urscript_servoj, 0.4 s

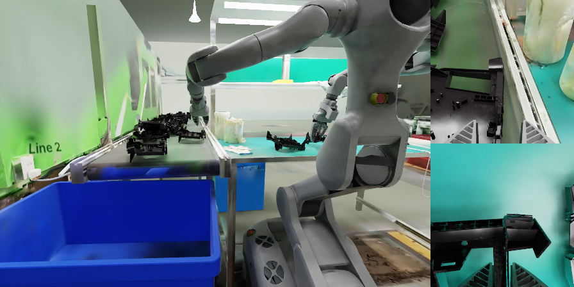R joints -11 -60 -87 -106 -31 31 60, 526 -162 32, 24 16 -96, 11 97 19, 15. L joints 93 69 -15 -98 -63 47 -11, 620 489 124, 77 -12 -63, -16 -99 -1, 40. Camera -617 553 242, 98 -11 -19, -12 -99 0
servoj([-0.1939, -1.0547, -1.5171, -1.8509, -0.5453, 0.5406, 1.0511]) # right
rq_move(223) # right
servoj([1.6259, 1.2063, -0.2690, -1.7048, -1.0961, 0.8149, -0.1843]) # left
rq_move(169) # left

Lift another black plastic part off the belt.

rq_move(172) # right
servoj([1.4857, 1.1858, -0.0982, -1.6411, -1.0509, 0.7730, -0.1879]) # left
rq_move(167) # left
